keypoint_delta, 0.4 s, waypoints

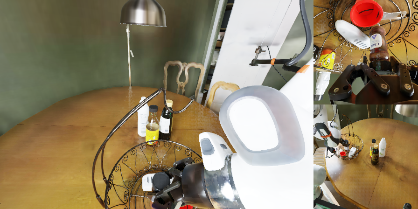R 24 352 185, -59 73 34, -50 0 -86, 59. Camera 461, 3 50 87, 100 -6 0

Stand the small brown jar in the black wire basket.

R552439478498501495502501503
